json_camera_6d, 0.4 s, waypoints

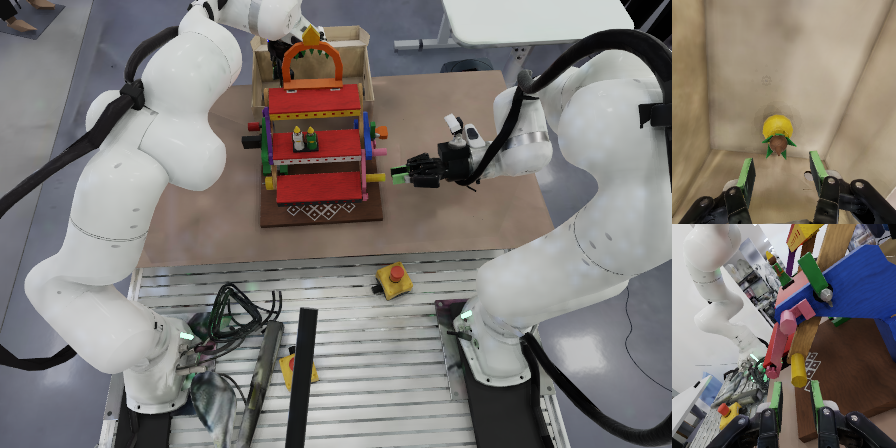R 146 -117 961, -98 16 9, -2 -57 82, 32. L -156 -392 1127, -15 48 86, 34 84 -41, 58. Camera 939, -1 -43 -90
{"right": {"position": [0.146, -0.117, 0.961], "rotation": [-0.181, -0.807, -0.562, -0.016, -0.568, 0.823], "gripper": 0.032}, "left": {"position": [-0.156, -0.392, 1.127], "rotation": [0.929, -0.231, 0.287, 0.338, 0.845, -0.414], "gripper": 0.058}}

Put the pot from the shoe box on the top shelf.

{"right": {"position": [0.146, -0.117, 0.961], "rotation": [-0.182, -0.807, -0.562, -0.018, -0.568, 0.823], "gripper": 0.031}, "left": {"position": [-0.148, -0.392, 1.140], "rotation": [0.926, -0.239, 0.292, 0.347, 0.842, -0.413], "gripper": 0.058}}
